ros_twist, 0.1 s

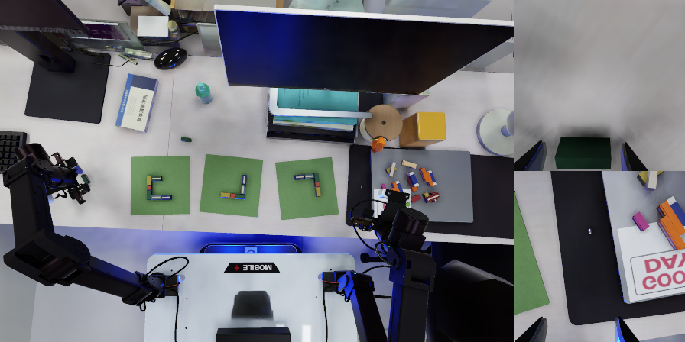R 225 -354 142, 41 -9 -91, -20 -98 1, 44. L 340 537 15, 1 -1 -100, 87 48 0, 48. Camera 273 4 958, 9 -3 -100, -1 -100 3

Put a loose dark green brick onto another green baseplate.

right_twist: {linear: {x: 0.000, y: 0.000, z: 0.000}, angular: {x: 0.00, y: 0.00, z: 0.00}}
right_gripper: {position: 0.043}
left_twist: {linear: {x: 0.000, y: 0.000, z: 0.000}, angular: {x: 0.00, y: 0.00, z: 0.00}}
left_gripper: {position: 0.044}
